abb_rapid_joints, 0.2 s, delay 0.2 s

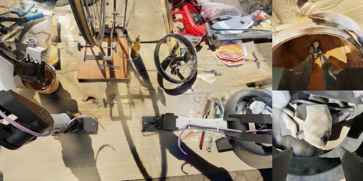R joints -97 138 139 -65 -10 -20, -51 -762 95, 13 -44 -89, -97 -26 -1, 85. L joints 37 85 62 -56 14 52, 224 383 71, 30 -8 -95, -27 -96 0, 17. Camera -6 0 712, 26 -13 -96, -3 -99 12
T_ROB_R: MoveAbsJ [-97.4,137.7,138.6,-65.4,-10.4,-20.2], vmax, fine, tool0;
T_ROB_R: g_MoveTo 84.8;
T_ROB_L: MoveAbsJ [37.3,84.8,62.5,-56.5,14.2,51.6], vmax, fine, tool0;
T_ROB_L: g_MoveTo 17.3;

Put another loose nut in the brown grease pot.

T_ROB_R: g_MoveTo 84.7;
T_ROB_L: MoveAbsJ [37.6,84.2,62.6,-56.9,15.4,51.7], vmax, fine, tool0;
T_ROB_L: g_MoveTo 16.2;
